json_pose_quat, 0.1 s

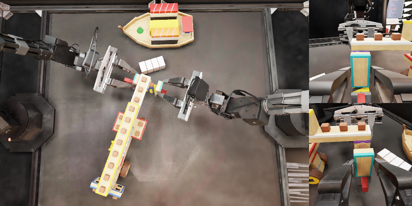R 94 -10 108, 34 91 -24, 94 -35 0, 30. L 126 78 94, -34 -94 -1, -94 34 -1, 30. Camera -29 15 697, 13 0 -99, -1 -100 0
{"right": {"position": [0.094, -0.010, 0.108], "rotation": [0.351, -0.648, -0.450, -0.505], "gripper": 0.030}, "left": {"position": [0.126, 0.078, 0.094], "rotation": [0.574, 0.404, -0.583, 0.408], "gripper": 0.030}}

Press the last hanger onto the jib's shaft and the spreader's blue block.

{"right": {"position": [0.095, -0.007, 0.105], "rotation": [0.347, -0.650, -0.450, -0.505], "gripper": 0.000}, "left": {"gripper": 0.000}}
